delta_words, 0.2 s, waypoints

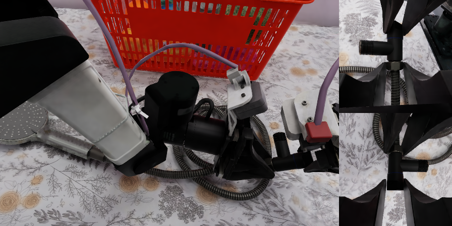R 220 342 184, -52 84 16, -4 -20 98, 26. L 172 379 193, 98 7 -20, -19 -21 -96, 27. Camera 455, 2 78 62, 100 -2 0

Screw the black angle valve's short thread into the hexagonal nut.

R down 2 near 1 tipnear 9 cw 5 tipleft 1 close 26 L right 1 up 3 away 1 tipaway 5 ccw 3 tipright 1 close 10
